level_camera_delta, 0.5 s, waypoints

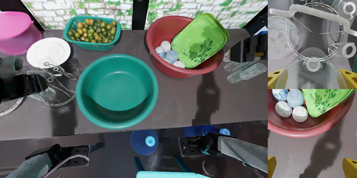R 371 261 242, -3 88 48, 100 -2 8, 85. L -357 383 163, -11 92 38, 94 -3 34, 62. Camera 570, 4 92 40, 100 -4 0

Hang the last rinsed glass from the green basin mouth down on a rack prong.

R500500500500500500501 L501518500497500501485
